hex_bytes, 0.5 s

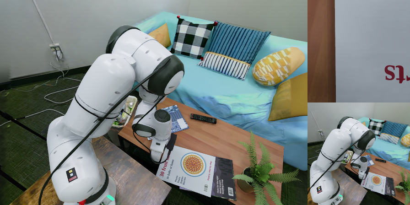R 38 873 438, 2 100 1, -34 2 -94, 82. Camera 887, -1 73 69, 100 1 0

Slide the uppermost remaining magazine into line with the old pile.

7FF7FB7C17BA7E682A000
